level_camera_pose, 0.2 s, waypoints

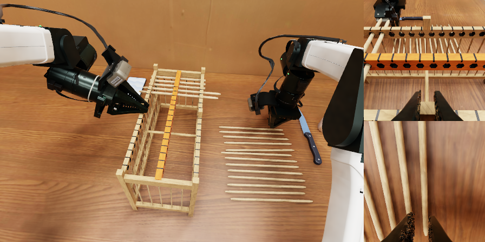R 294 484 418, -2 100 0, 6 0 100, 14. L -86 336 335, 91 41 -10, -11 0 -99, 12. Camera 523, 1 75 66, 100 -2 0
R573621354498600500506500600014 L478584334591541490489500401012

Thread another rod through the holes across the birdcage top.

R578621354501600501506499600014 L478586334590542489489498401000
